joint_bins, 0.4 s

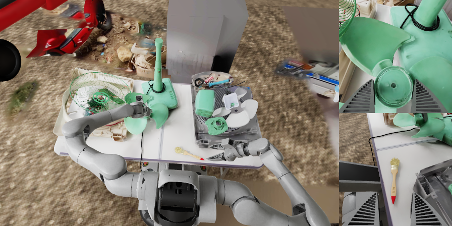R joints -138 -67 40 -132 30 -29 58, 316 -199 125, 17 63 -76, 96 -27 0, 68. L joints 9 65 96 -113 -130 13 57, 595 239 83, 51 2 -86, 20 -97 10, 81. Camera -179 27 1293, 54 3 -84, 8 -100 2

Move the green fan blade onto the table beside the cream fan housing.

128 128 128 128 128 128 128 148 122 142 141 90 129 113 139 84
